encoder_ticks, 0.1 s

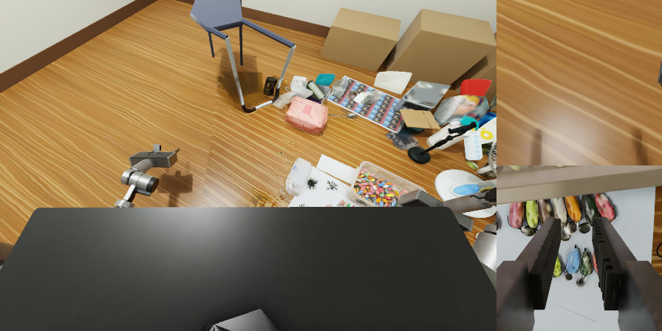R joints 85 -59 -48 -93 28 109 5, 264 -631 123, 0 0 -100, -65 -76 0, 17. L joints -79 -88 104 -101 17 43 -21, 601 392 116, 76 0 -65, 0 -100 -1, 92. Torso joints 12. Base. Camera 144 -1 833, 46 -1 -89, 0 -100 1
3020,1381,1497,995,2362,3285,2110,17,1146,1051,3231,897,2237,2533,1811,92,12,0,0,2048

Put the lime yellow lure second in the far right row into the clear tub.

2962,1309,1478,938,2343,3237,2135,17,1146,1051,3231,897,2237,2533,1811,92,12,0,0,2047
